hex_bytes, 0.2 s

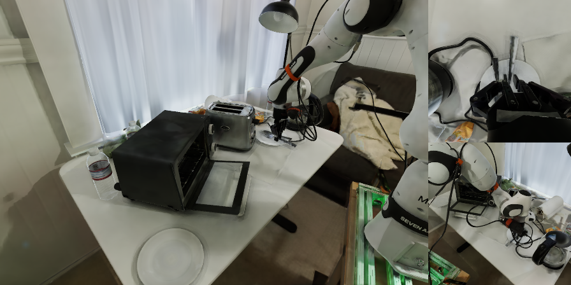R 335 540 944, 5 100 -4, -70 1 -72, 22. Camera 563, 1 52 85, 100 -2 0

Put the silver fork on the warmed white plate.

802805805800800800C20
